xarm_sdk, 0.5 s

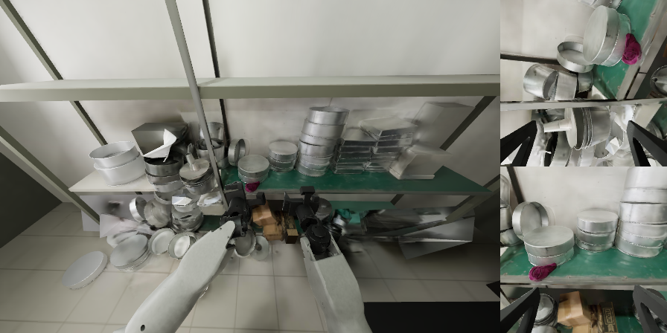R 566 -134 272, 99 0 -13, 0 -100 0, 89. L 574 111 283, 95 0 -31, -31 -21 -93, 89. Base. Camera 153 62 730, 80 0 -60, -1 -100 -1
right.set_servo_cartesian([566.2, -133.5, 272.4, 179.8, -82.6, 0.3])
right.set_gripper_position(841)
left.set_servo_cartesian([573.6, 110.9, 282.9, -108.7, -11.8, -86.3])
left.set_gripper_position(843)
base.move(0.0, 0.0, 0.0)

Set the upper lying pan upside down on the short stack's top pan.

right.set_servo_cartesian([565.3, -126.9, 280.6, 181.8, -83.4, -1.6])
left.set_servo_cartesian([577.1, 109.3, 296.4, -107.2, -9.5, -87.1])
left.set_gripper_position(842)
